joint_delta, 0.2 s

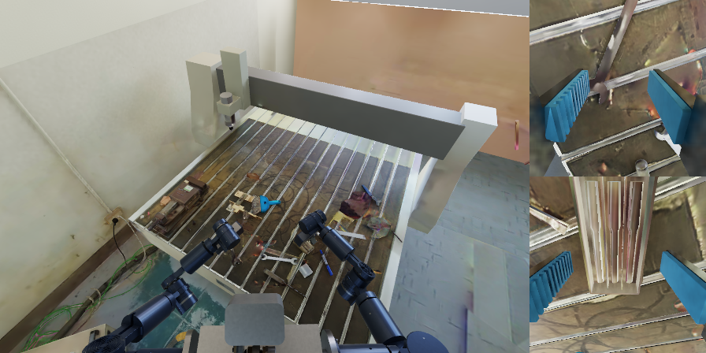R joints 161 -100 32 30 52 -78 -3, 585 -215 60, 16 13 -98, -62 79 0, 66. L joints -134 -106 139 -71 -13 102 -95, 539 165 127, 25 0 -97, 66 -73 17, 43. Camera -72 -34 1257, 69 1 -72, -1 -100 -3

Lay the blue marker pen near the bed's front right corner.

R497495548513457477502499 L500500500500500500500499
